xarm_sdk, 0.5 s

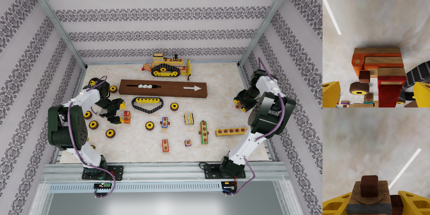R 342 -453 65, 0 0 -100, -86 -51 0, 42. L 300 229 64, -1 -44 -90, 100 -4 1, 77. Camera -102 2 848, 49 1 -87, -1 -100 -1
right.set_servo_cartesian([342.0, -452.7, 64.6, -179.7, 0.0, -59.5])
right.set_gripper_position(384)
left.set_servo_cartesian([300.0, 229.4, 63.9, 179.5, 25.8, 87.5])
left.set_gripper_position(704)

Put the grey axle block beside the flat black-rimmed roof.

right.set_servo_cartesian([350.7, -413.7, 64.7, -179.9, 0.4, -34.4])
right.set_gripper_position(0)
left.set_servo_cartesian([299.8, 229.2, 63.8, 179.5, 25.8, 87.6])
left.set_gripper_position(707)
